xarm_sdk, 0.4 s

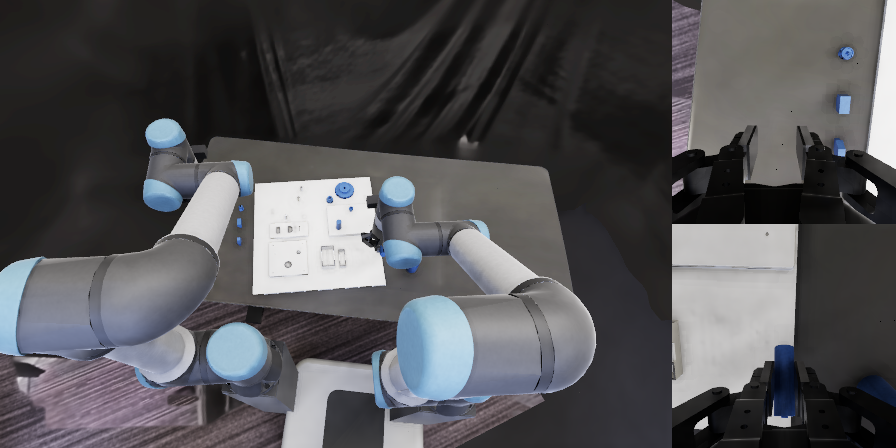R 343 -67 78, 1 1 -100, 20 -98 0, 14. L 399 447 143, 0 0 -100, 17 -99 0, 28. Camera -151 37 1080, 48 3 -87, 8 -100 1
right.set_servo_cartesian([342.5, -66.6, 77.8, -179.8, -0.6, 11.3])
right.set_gripper_position(139)
left.set_servo_cartesian([399.0, 447.4, 143.2, 180.0, -0.2, 9.7])
left.set_gripper_position(282)

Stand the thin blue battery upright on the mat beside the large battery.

right.set_servo_cartesian([352.5, -85.1, 75.7, -179.8, 11.1, 10.8])
right.set_gripper_position(5)
left.set_servo_cartesian([399.1, 447.4, 143.3, 180.1, -0.2, 9.7])
left.set_gripper_position(284)
